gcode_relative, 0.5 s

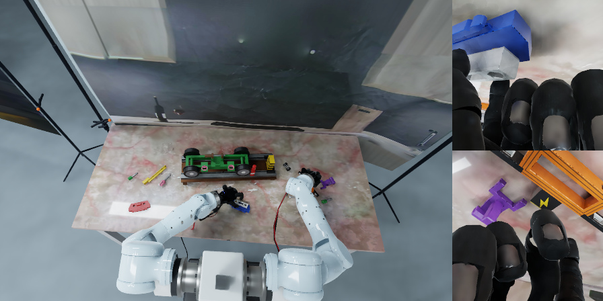R 520 -417 62, 22 13 -97, -52 86 0, 53, tips -45 -109 201, -19 -174 196, -7 -127 125, 12 -123 117, 18 -112 91. L 389 -66 23, -26 -66 -70, 93 -37 1, 31, tips -11 126 211, 7 155 200, 4 121 123, 13 120 110, 28 119 94. Camera -91 -23 1274, 54 3 -84, 5 -100 0

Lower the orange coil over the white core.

T1 G91 G1 X10.9 Y-11.6 Z-23.7 A0.0 B0.0 C0.0 S55.9
T2 G91 G1 X0.0 Y0.0 Z0.0 A0.0 B0.0 C0.0 S33.2
T2 M100 (thumb) -0.9 -0.6 0.3
